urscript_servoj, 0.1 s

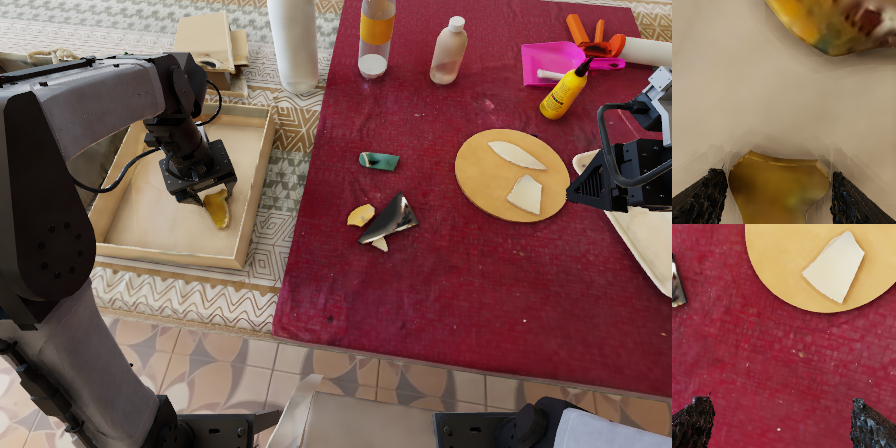R joints -27 83 79 -74 -18 -27, 280 -311 186, 32 18 -93, 5 -98 -18, 67. L joints -1 119 86 -58 0 -26, 383 226 20, -1 0 -100, 43 -90 -1, 52. Camera 61 10 552, 44 0 -90, -1 -100 0
servoj([-0.4695, 1.4514, 1.3773, -1.2840, -0.3115, -0.4670]) # right
rq_move(72) # right
servoj([-0.0141, 2.0719, 1.5083, -1.0149, -0.0011, -0.4620]) # left
rq_move(113) # left

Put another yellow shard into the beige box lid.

servoj([-0.2859, 1.4622, 1.3361, -1.2031, -0.2000, -0.1480]) # right
rq_move(59) # right
servoj([-0.0060, 2.0171, 1.5122, -1.0569, 0.0185, -0.4292]) # left
rq_move(84) # left
